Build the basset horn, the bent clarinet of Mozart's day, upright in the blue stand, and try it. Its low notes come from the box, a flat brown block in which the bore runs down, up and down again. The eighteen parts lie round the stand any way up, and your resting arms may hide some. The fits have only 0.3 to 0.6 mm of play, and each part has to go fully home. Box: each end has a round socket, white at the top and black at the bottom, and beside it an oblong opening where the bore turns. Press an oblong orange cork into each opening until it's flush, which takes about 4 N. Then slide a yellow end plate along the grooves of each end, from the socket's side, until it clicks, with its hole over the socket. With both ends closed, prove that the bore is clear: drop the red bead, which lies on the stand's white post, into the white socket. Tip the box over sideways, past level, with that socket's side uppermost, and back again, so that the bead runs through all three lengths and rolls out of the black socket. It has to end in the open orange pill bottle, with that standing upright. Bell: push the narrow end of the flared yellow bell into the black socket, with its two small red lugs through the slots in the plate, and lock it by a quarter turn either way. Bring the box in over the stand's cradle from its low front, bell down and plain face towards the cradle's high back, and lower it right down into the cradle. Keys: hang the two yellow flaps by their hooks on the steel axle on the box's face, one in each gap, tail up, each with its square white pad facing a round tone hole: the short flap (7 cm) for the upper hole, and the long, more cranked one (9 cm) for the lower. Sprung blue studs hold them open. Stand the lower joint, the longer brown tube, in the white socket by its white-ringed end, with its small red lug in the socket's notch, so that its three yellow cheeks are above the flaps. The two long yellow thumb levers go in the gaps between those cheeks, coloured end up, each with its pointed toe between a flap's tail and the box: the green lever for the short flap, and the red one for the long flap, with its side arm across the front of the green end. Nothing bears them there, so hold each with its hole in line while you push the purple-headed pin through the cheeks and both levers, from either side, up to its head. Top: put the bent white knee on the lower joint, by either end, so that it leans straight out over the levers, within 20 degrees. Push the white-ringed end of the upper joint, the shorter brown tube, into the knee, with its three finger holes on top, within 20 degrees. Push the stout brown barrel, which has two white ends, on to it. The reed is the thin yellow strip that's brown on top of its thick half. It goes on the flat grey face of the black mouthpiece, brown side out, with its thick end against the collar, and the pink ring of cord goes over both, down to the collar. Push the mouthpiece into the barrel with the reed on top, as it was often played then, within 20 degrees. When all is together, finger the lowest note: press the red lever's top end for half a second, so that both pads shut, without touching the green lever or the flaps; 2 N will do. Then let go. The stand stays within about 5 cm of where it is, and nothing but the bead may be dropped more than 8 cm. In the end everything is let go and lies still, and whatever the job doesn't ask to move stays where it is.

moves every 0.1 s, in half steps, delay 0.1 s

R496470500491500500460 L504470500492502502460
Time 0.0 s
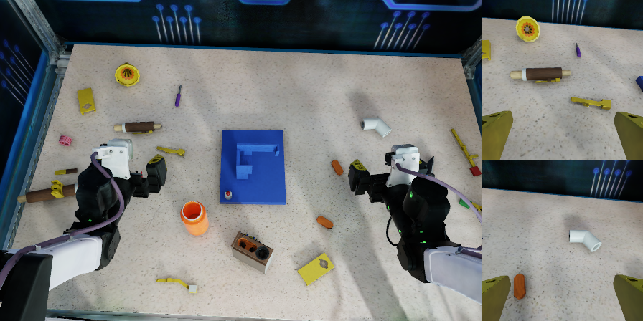C565 R581684342491537592599496511093 L448688344511542590599490492093

R493440499481498498460 L509438500482504504460
R492422497470498497460 L515416499472506507460
R491414495462498496473 L521408497465508510471
R491452471446498495482 L522446472449510514481
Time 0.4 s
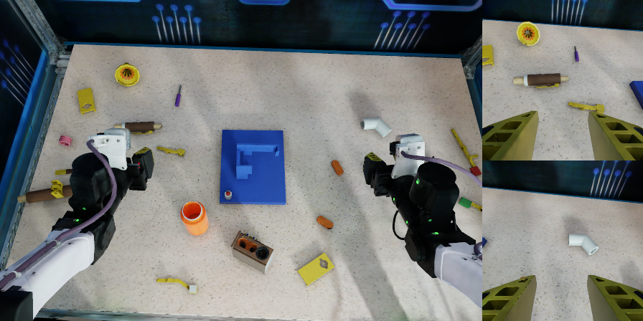C565 R581675343492543590599496512038 L449678345512547587599490492037

R492492446432496493495 L516484446434510516495
R497502424428498493500 L510492424431512518500
R500490413432498493500 L507480412435512518500
R500474402435498494500 L506466402440514518500
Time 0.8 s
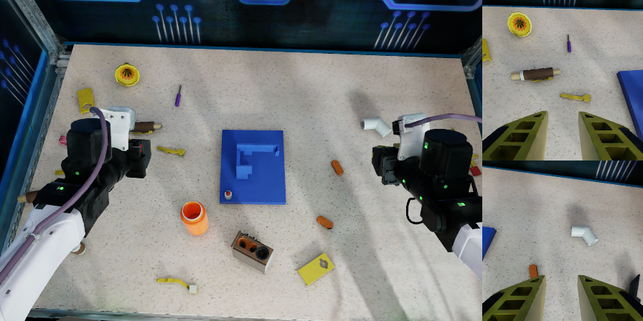C565 R580669340492566575599496514027 L452671342512568572599492490026

R502466394437498493500 L504458394442514517500
R503462387439498494500 L499452387443514516500
R505464380439498494500 L495452385446514517500
R505478395449498496500 L494466401454512515500
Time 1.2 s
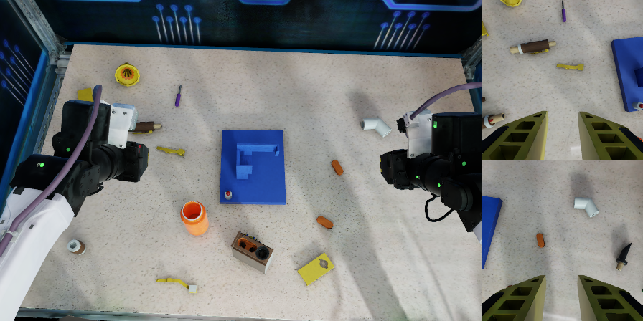C565 R580661329493583556599497516027 L453663331511585552599495486026

R506478397451500495500 L493470399456512515500
R506480402454500496500 L492474404458510514500
R505474409458500496500 L491470411460510513500
R504478425465500497500 L491476427468510511500
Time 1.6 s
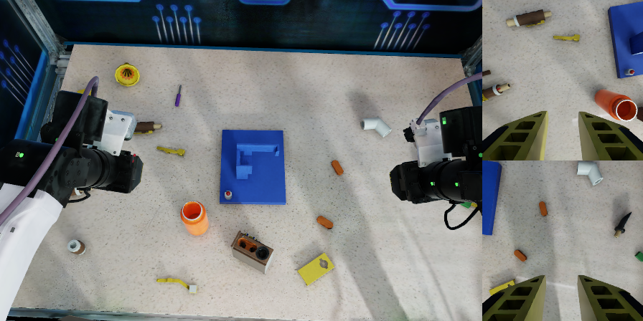C565 R581656317495592538598498517027 L453657320509593536598497483026

R503484432470500497500 L490482434470508512500
R502486439472500498500 L491486440474508510500
R501484446477500498500 L491482449478508509500
R502482454479500497500 L490482456482508509500
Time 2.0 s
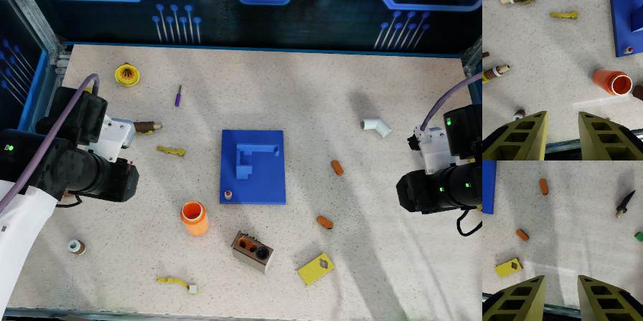C565 R582654310496596528598499518027 L452654313508596526598497481025

R501484460481500498500 L493482461484506508500
R501486462483500497500 L493484463486506507500
R500486462484500499500 L492484466486506507500
R501484462486500498500 L492484466486506507500
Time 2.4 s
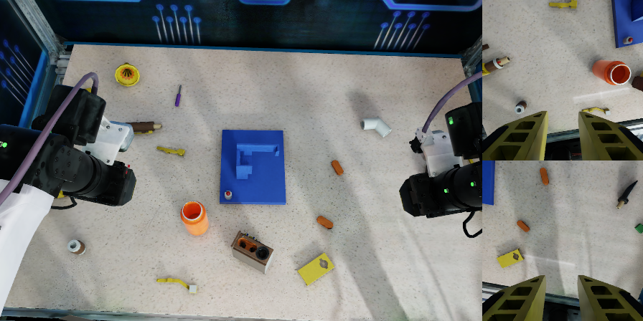C565 R582652307497597523598499518027 L452652310507598521598498480025

R500484467487502500500 L494486469487506506500
R500488473488502499500 L494488474490506507500
R499490479491502500500 L496490478492506506500
R499492480493502499500 L495490480494506505500
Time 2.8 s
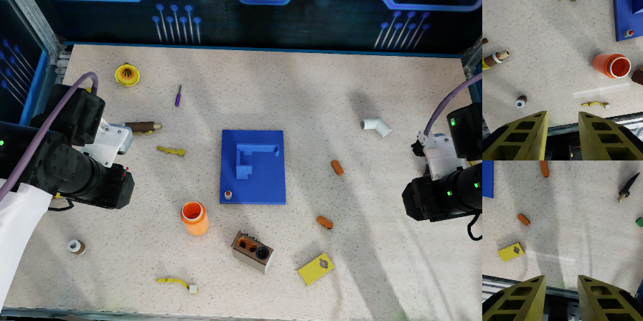C565 R582651305497598520598499519027 L452652308506598518598498479025

R498492483493502499500 L494490483494504505500
R498492483493502499500 L495490485494504505500
R500494487 L496492487495504504500
R501496488 L497498490
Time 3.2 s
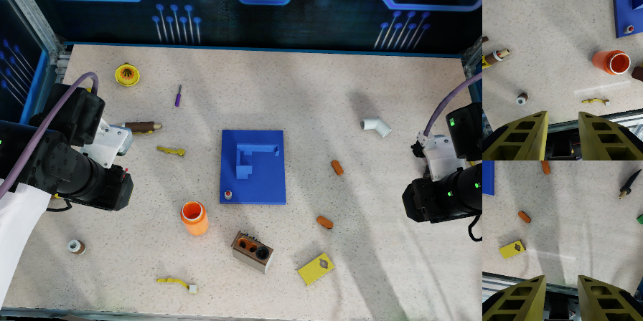C565 R582650303497598518598499518027 L451650307505598517598498478025

R501500493 L497500493
hold
hold
hold
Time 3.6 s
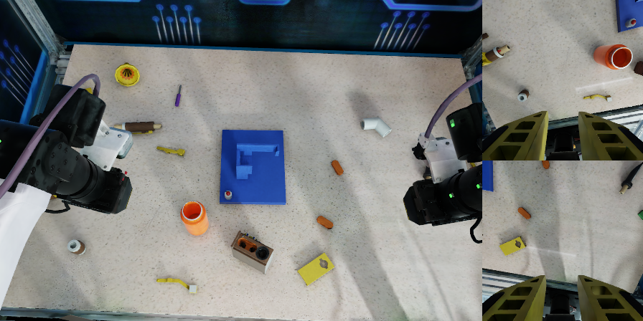C565 R582650302497599516598500518027 L451650305504599515597499477025

hold
R483520515499484498512
R467542529496470495512
R471542527496472495506
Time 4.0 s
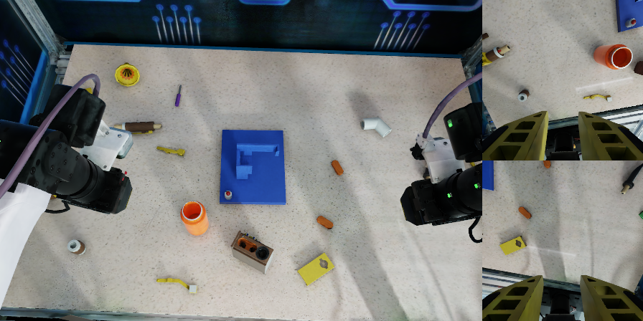C565 R581651302497599515598500520035 L451650305504599515597499477025

R467556533496466495500
R463564533498462496500
R466558532499464498500
R462566532498462496500
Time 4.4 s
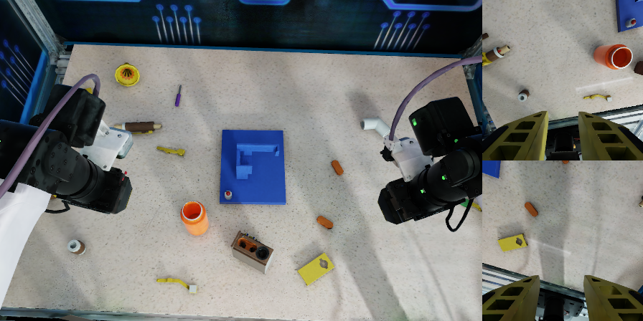C565 R575658305497600509593499536039 L451650305504599515597499477025

R457568532501458497500
R463562524501464497500
R462568523500460496500
R459572522501458497500
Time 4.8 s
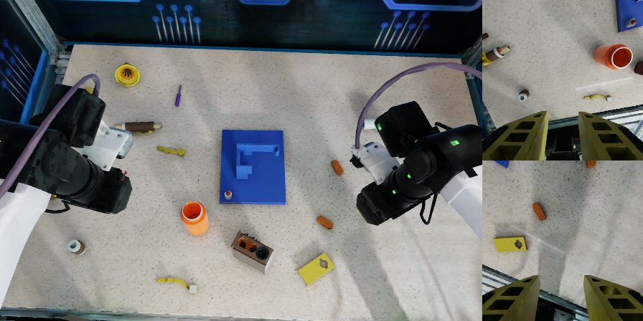C565 R569666308498600505586499551039 L451650305504599515597499477025

R464564517501462497500
R462572514498462496500
R461574512499460498500
R467570509499464498500
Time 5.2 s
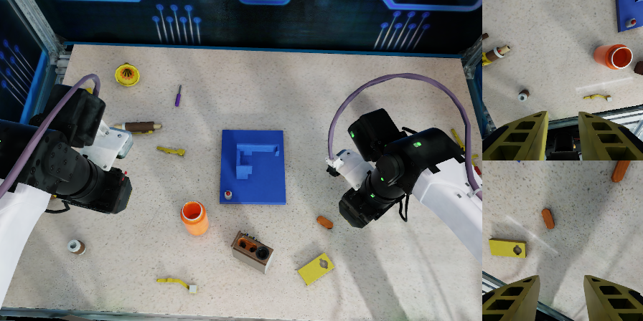C565 R563675310498600503575500566039 L451650305504599515597499477025

R469570504499464498500
R475562503501468497500
R476558501501470497500
R480554501499474498500
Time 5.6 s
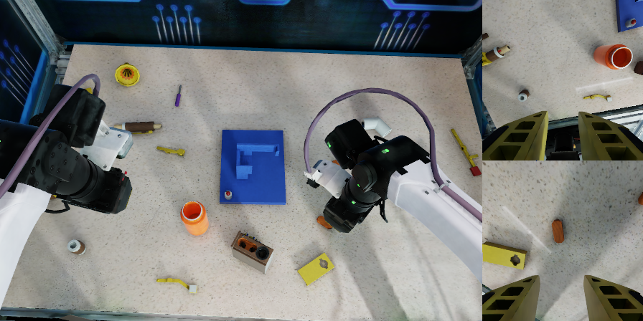C565 R557684310499600501564500577039 L451650305504599515597499477025

R490542503499480498500
R496540502502488499500
R502538499502492499500
R504538498499492498500
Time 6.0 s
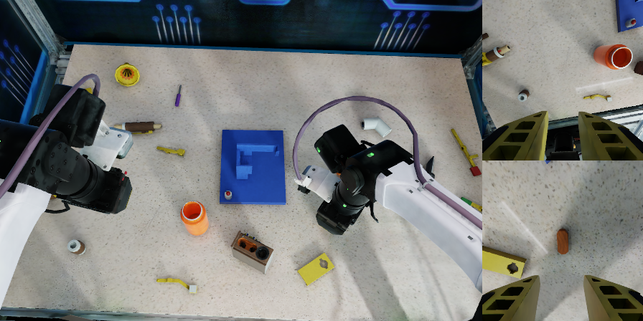C565 R555688310499600501558500581039 L451650305504599515597499477025

R502536499499494498500
R503538501502494499500
R504538498
R505534497
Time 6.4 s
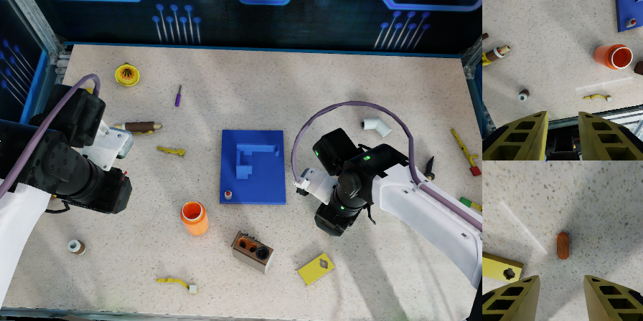C565 R555691310499600501558500582039 L451650305504599515597499477025

R504526498
R504522498
R505522496499494498500
R505522496498494496500
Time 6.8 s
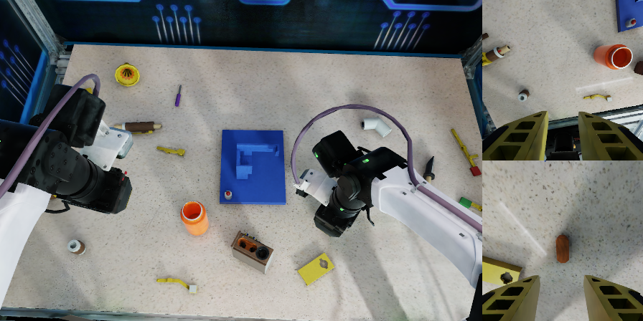C565 R555692311498600502558500582039 L451650305504599515597499477025

R506522495498494496500
R506518495
R504510498
hold
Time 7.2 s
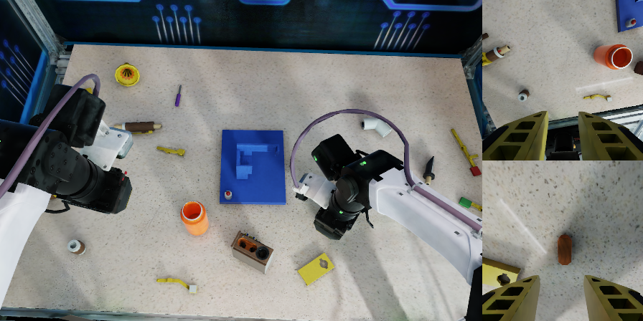C565 R555695310499600500556500583039 L451650305504599515597499477025

hold
hold
hold
hold
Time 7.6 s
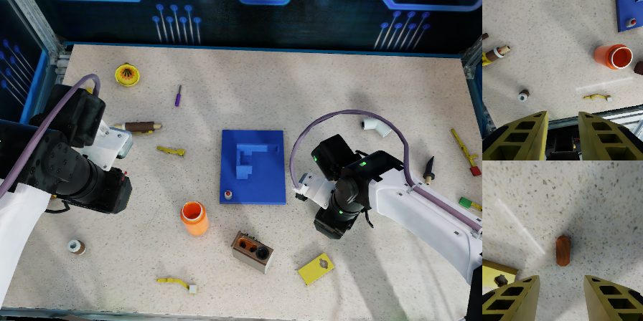C565 R555695310499600501555499583039 L451650305504599515597499477025

hold
R504510498
R504520500498502501500
R507528501
R508530503500504500500
R504528505
R501524506
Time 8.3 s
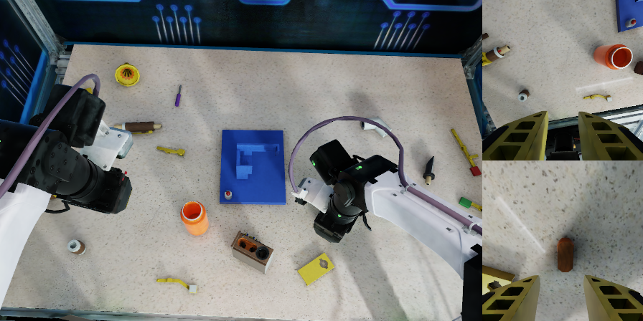C565 R556699309500600500555500583039 L451650305504599515597499477025

R500518509
R502516508
R502516508
R503514505
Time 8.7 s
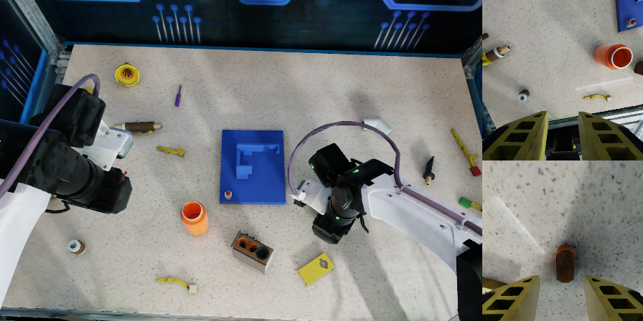C565 R556703309500600500555500583039 L451650305504599515597499477025

R503514505
R503516505
R504512503
R504508503
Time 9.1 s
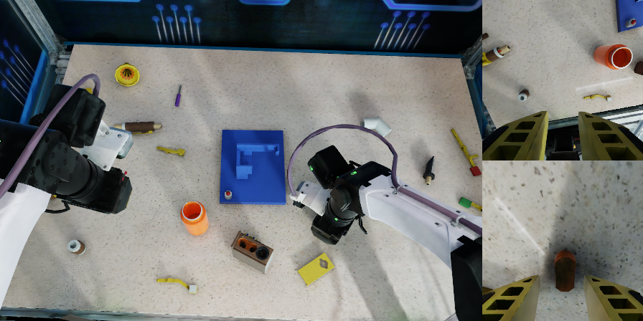C565 R556705309500600500555500583039 L451650305504599515597499477025

R504502503
R503500505
R503500505
R503500505
R502500504
R502500504
R504500503
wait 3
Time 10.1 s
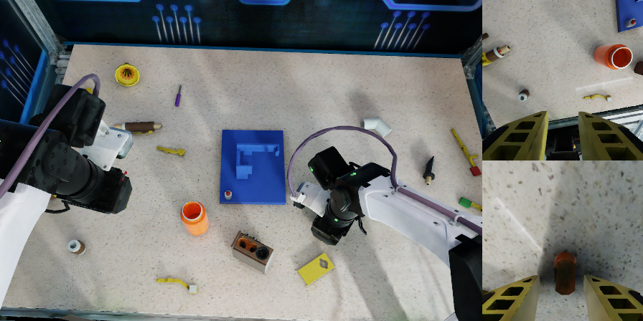C565 R556706309500600500555500583039 L451650305504599515597499477025

hold
hold
hold
R500500500500500500462
R500500500500500500462
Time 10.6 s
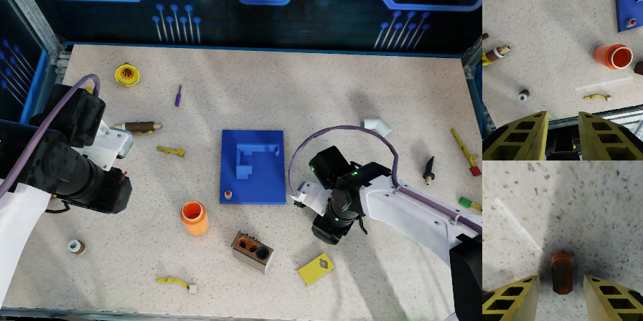C565 R556706310500600500556500583028 L451650305504599515597499477025

R500500500500500500484
R501500497498500501486
R499500498498500501486
R498500496498500501486
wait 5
R499468498
R500436500
R481418489500512500490
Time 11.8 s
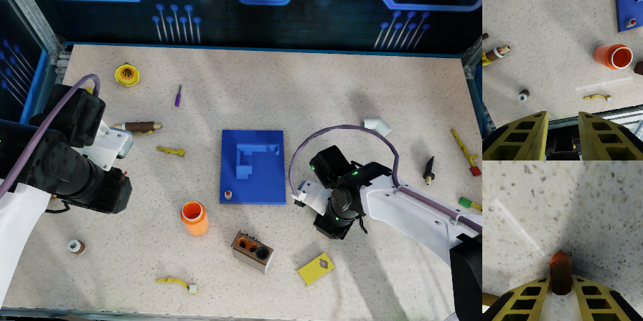C565 R556705310500600500556500583015 L451650305504599515597499477025

R460406482503524501490
R448418470504538503490
R445434460504542503490
R465452468501538502490
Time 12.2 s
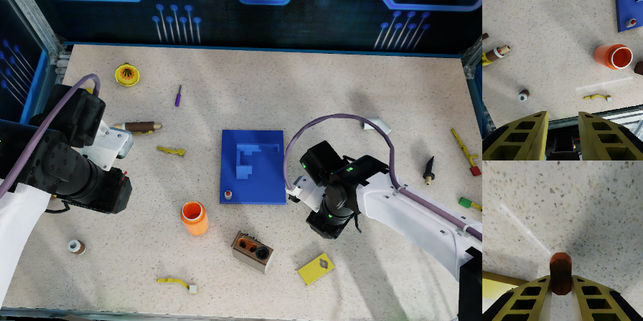C565 R551697307500600500564500577015 L451650305504599515597499477025

R473468475501536502490
R472474483504532505490
R468478484506528504490
R475480490506520504490
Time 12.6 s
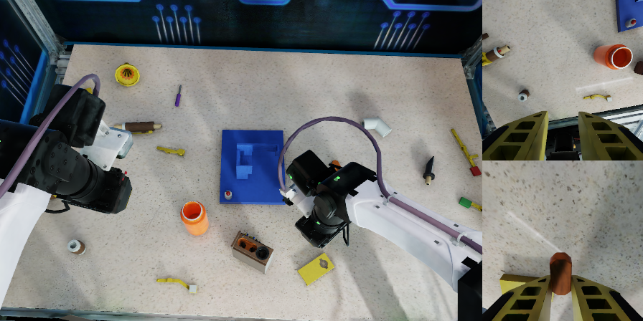C565 R546696303502600498576500565016 L451650305504599515597499477025

R483486497505514506490
R490492503505508506490
R493498503505504506490
R493504503506502504490
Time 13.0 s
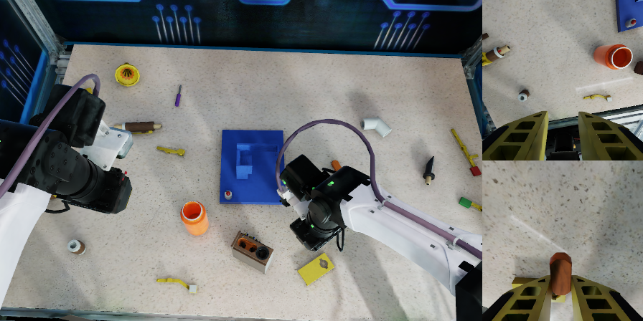C565 R545697301502600498580500560016 L451650305504599515597499477025

R491506504506502504490
R490506507507502505490
R490504507505500506490
R491500504504500505490
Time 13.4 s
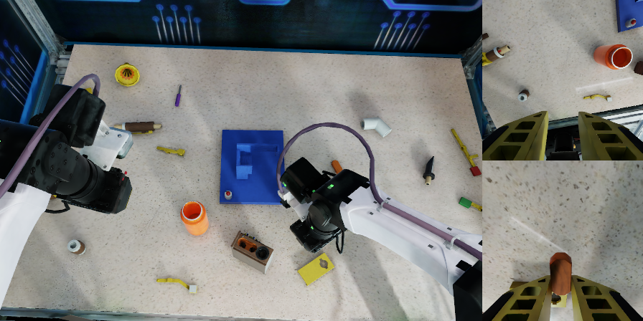C565 R545699301501600499581500559016 L451650305504599515597499477025

R489496505
R491496504
R491496504
R491496504
